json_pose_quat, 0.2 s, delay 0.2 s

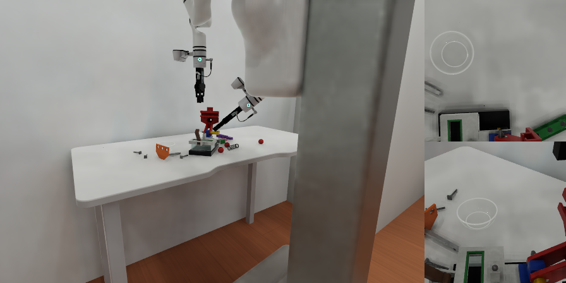R 329 -15 99, 59 48 -65, 63 -77 0, 37. L 414 18 217, 2 -2 -100, 62 -78 3, 28. Camera -428 576 273, 78 -58 -24, -60 -80 0
{"right": {"position": [0.329, -0.015, 0.099], "rotation": [0.139, -0.856, -0.307, -0.393], "gripper": 0.037}, "left": {"position": [0.414, 0.018, 0.217], "rotation": [0.012, 0.944, 0.329, 0.005], "gripper": 0.028}}

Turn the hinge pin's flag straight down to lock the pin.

{"right": {"position": [0.329, -0.016, 0.083], "rotation": [0.139, -0.856, -0.307, -0.392], "gripper": 0.036}, "left": {"rotation": [0.012, 0.944, 0.329, 0.006], "gripper": 0.027}}
